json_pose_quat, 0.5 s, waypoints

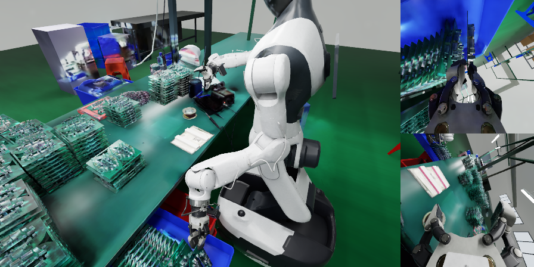R 432 -71 257, -13 98 -14, 45 18 88, 119. L 38 612 -58, -33 58 -74, -91 1 41, 4. Camera -118 861 703, 40 -67 -62, -86 -51 0
{"right": {"position": [0.432, -0.071, 0.257], "rotation": [0.200, -0.134, -0.742, -0.626], "gripper": 0.119}, "left": {"position": [0.038, 0.612, -0.058], "rotation": [0.072, -0.610, 0.707, 0.351], "gripper": 0.004}}

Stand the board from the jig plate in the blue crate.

{"right": {"position": [0.432, -0.071, 0.256]}, "left": {"position": [0.043, 0.619, -0.066], "rotation": [0.072, -0.608, 0.705, 0.357], "gripper": 0.000}}
